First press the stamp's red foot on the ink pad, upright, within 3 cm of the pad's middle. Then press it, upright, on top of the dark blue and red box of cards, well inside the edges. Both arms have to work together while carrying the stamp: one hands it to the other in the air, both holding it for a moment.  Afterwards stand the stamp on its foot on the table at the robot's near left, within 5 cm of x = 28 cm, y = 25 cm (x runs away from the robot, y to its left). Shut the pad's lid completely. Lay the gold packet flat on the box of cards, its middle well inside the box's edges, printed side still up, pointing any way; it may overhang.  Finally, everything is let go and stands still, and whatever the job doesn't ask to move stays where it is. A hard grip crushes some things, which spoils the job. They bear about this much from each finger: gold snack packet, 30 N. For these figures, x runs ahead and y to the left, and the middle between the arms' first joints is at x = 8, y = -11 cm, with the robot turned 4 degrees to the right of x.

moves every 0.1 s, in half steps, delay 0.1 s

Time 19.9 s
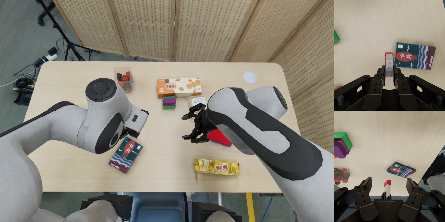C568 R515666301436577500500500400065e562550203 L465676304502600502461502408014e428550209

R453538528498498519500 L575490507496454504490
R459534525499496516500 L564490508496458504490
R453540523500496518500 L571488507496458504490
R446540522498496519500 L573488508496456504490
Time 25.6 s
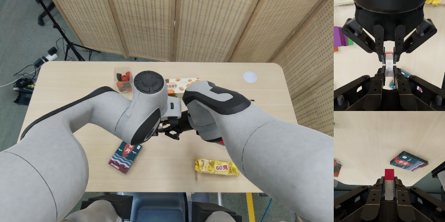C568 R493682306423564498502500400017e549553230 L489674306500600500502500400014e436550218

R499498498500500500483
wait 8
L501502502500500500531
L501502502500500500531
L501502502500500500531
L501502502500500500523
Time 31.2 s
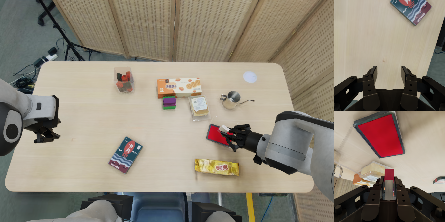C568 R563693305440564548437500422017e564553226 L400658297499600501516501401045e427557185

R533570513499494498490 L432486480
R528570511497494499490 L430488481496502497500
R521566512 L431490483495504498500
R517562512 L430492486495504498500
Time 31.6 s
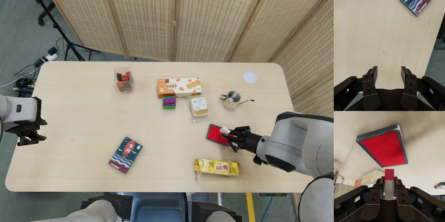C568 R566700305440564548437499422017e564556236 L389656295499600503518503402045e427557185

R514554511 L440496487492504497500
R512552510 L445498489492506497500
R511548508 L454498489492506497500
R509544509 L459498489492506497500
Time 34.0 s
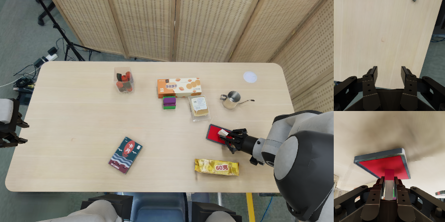C568 R567710306439563548438500421017e564562250 L375655292499600499517500401045e426555190

R505524493 L504498500
R505524493 L505500502
R505524493 L505500502
R505506493 L504500503
R505486493 L504500503
R501450493 L505500502
R494414492 L504500503
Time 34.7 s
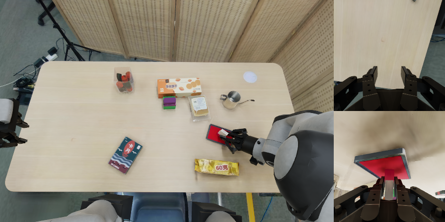C568 R568710306439563548438500421017e564561247 L375655292499600499516499401045e426555190

R469382487 L504500503
R439360481 L504500503
R411374469503494501490 L504500503
R392400458501490502490 L504500503
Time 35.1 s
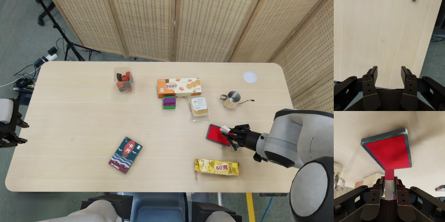C568 R565697308440565547439500421017e564556235 L375655292499600499516499401045e426555190

R386428452501486502490 L504500503
R387456449497482499490 L504500503
R391474452496478500490 L503500501
R395482456495476498490
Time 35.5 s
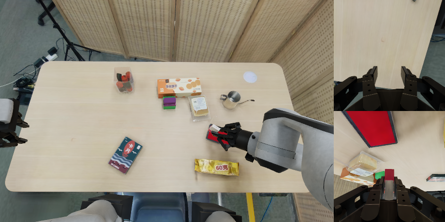C568 R548689304435563543445501416017e562551221 L376655292499600499516499401045e426555190

R424486464497484499490
R426488468496484497490
R421486468497482499490
R408486468499480498490
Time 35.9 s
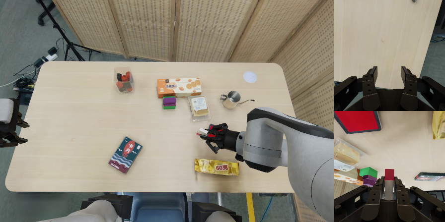C568 R538689301432564535454500411017e561551219 L376655292500600499516500401045e426555190

R423484471500486500490
R420486470500484500490
R419486469499484498490
R412486468499480498490
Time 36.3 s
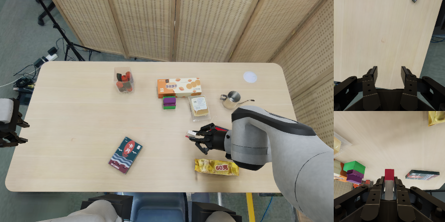C568 R526689299428564528464500407017e559551219 L376655292500600500517500401045e426555190

R430488472499484498490
R427488474499484498490
R424488478499484498490
R413488479499482498490
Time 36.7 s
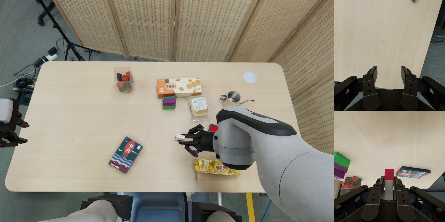C568 R514689295425563520474500403017e556551220 L376655292500600500517500401045e426555190

R431490483499486498490
R428494485498484496490
R426498486498482496490
R416502484497480495490
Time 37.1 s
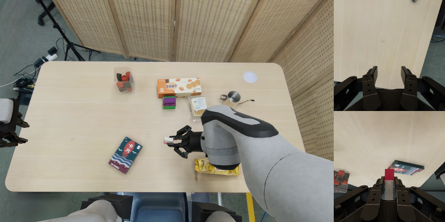C568 R502687293423563513484501401017e554551219 L376655292500600500517500401045e426555190

R432506489497486495490
R429510488496484496490
R425512488496482496490
R415512487496480496490
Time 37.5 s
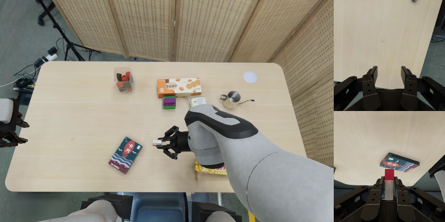C568 R491686290422563506494501400017e551551221 L376655292500600500517500401045e426555190

R430510490496484496490
R426512490496484496490
R423512489497484495490
R415514487498482496490
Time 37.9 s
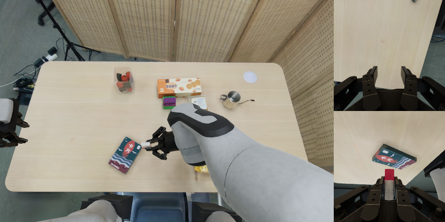C568 R478687288422563496505501400017e546552225 L376655292500600500517500401045e426555190

R433512491498486496490
R431522492497490495490
R429530493497492495490
R422536492499492494490
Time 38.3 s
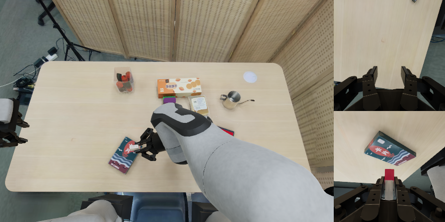C568 R468687285422562490513501401017e542554228 L376655292500600500517500401045e426555190

R424556491499494494490
R429570493499496494490
R447570497502498495490
R467576505502498495490
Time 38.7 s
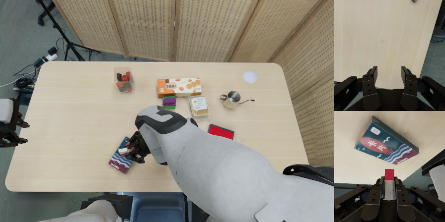C568 R455694282423562487516499401017e534558235 L376655292500600499517500401045e426555190

R482572509504500494490
R490560512504500496490
R496552511504500496490
R497542508
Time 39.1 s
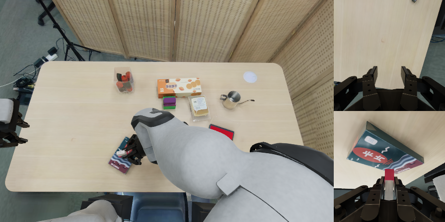C568 R453704282423563487516499401017e528563242 L376655292500600499517500401045e426555190

R499534507
R501526506
R501522506
R503522505
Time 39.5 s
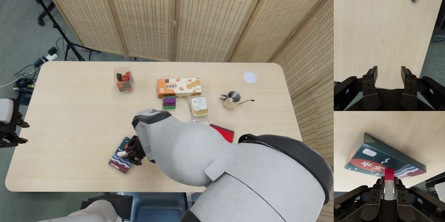C568 R453708282424563487516499401017e526565245 L376655292500600499517500401045e426555190

R503518505
R503518505
R504522504
R504522504
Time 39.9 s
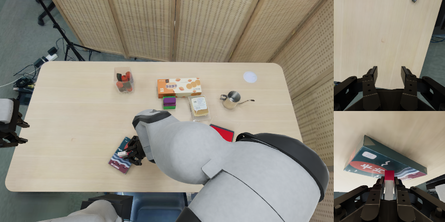C568 R453709282423563487516499401017e526566246 L376655292500600499517500401045e426555190

R504522504
R506522504
R506522504
R506522504
R506522504
R506522504
R506522504
R506522504
R506522504
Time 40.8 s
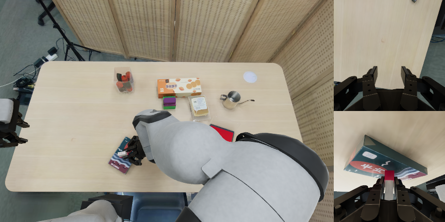C568 R452709283423563487516500401017e526566246 L376655292500600500517500401045e426555190

R506522504
R506522504
R506522504
R501506502
R496490500
R474466493
R452442484
R429434475
R417430468502498495490
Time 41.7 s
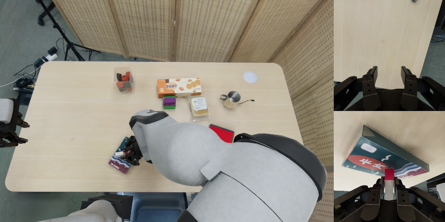C568 R449707282423563487517500401017e525566245 L376655292500600500517500401045e426555190

R414432467503498496490
R417446468503496496490
R419458471501496497490
R418468474501496497490
